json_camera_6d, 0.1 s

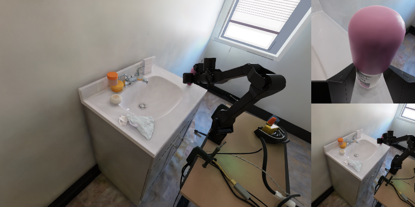R 232 -161 929, -27 -16 95, 96 -4 27, 34. Camera 519, 15 -74 -66
{"arm": {"position": [0.232, -0.161, 0.929], "rotation": [0.002, -0.986, -0.167, 0.962, -0.043, 0.268], "gripper": 0.034}}

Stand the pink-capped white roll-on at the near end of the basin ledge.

{"arm": {"position": [0.231, -0.156, 0.934], "rotation": [0.002, -0.987, -0.160, 0.963, -0.041, 0.267], "gripper": 0.028}}
